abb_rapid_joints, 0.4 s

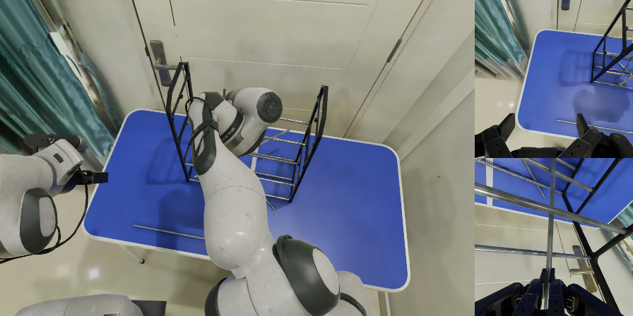R joints -80 -37 100 -115 82 150 138, 653 11 328, 61 34 -71, -28 94 21, 8. L joints 8 -63 4 -164 -3 127 11, 345 357 376, 46 -1 -89, -1 -100 1, 89. Camera -4 -36 1130, 49 0 -87, 3 -100 2
T_ROB_R: MoveAbsJ [-80.0,-36.6,99.5,-115.5,82.4,150.4,138.4], vmax, fine, tool0;
T_ROB_R: g_MoveTo 8.2;
T_ROB_L: MoveAbsJ [7.9,-63.0,4.0,-163.5,-2.6,126.6,11.4], vmax, fine, tool0;
T_ROB_L: g_MoveTo 89.1;

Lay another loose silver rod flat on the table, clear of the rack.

T_ROB_R: MoveAbsJ [-80.7,-36.7,98.5,-113.7,80.5,149.1,140.2], vmax, fine, tool0;
T_ROB_R: g_MoveTo 0.0;
